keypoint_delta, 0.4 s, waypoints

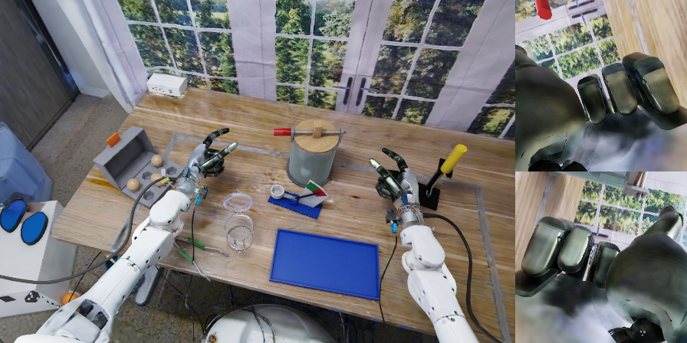R 333 735 590, -73 -13 67, -57 -43 -70, 94, tips -46 -115 242, -46 -230 239, -13 -141 144, 13 -141 142, 25 -150 134. L -73 729 652, 92 -16 35, -25 42 87, 94, tips -49 116 239, -51 227 233, -10 148 141, 10 148 135, 28 157 124. Camera 895, 0 80 60, 100 0 0

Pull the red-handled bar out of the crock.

R495482514481513486489531485t501498500i501501501 L509482509508518483505534489t501502500i500499500
